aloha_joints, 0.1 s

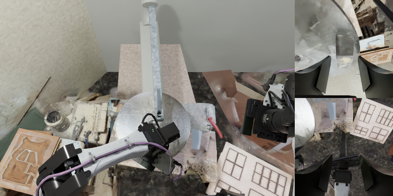R joints -19 72 83 -80 -1 -3, 210 -381 616, 35 -9 -93, -26 -97 0, 58. L joints -63 128 99 -61 0 63, 214 -35 393, -1 2 -100, -81 59 2, 58. Camera 51 -49 1184, 45 -2 -89, -4 -100 1
[-1.098, 2.241, 1.720, -1.068, 0.005, 1.104, 0.66, -0.328, 1.250, 1.441, -1.389, -0.023, -0.060, 0.66]

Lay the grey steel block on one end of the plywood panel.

[-1.099, 2.246, 1.687, -1.025, 0.006, 1.088, 0.67, -0.328, 1.250, 1.441, -1.389, -0.023, -0.060, 0.67]
